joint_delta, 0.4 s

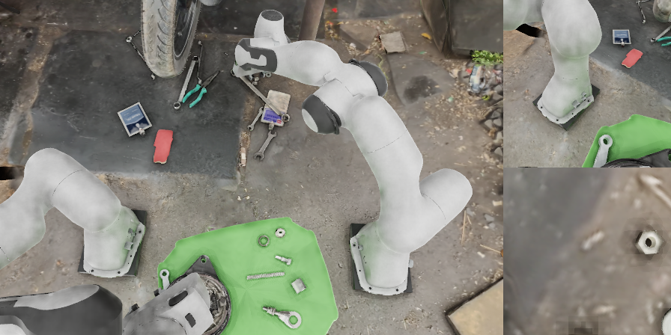R joints 41 63 -13 -69 27 130 36, 621 1 12, -8 14 -99, 45 -88 -16, 31. L joints -34 -70 -59 -108 -26 50 -70, -252 165 465, 46 35 -82, 61 -79 0, 35. Camera -308 -11 1187, 42 1 -91, 6 -100 2

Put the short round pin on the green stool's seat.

R498517502516502502501499 L500500500500500500500499
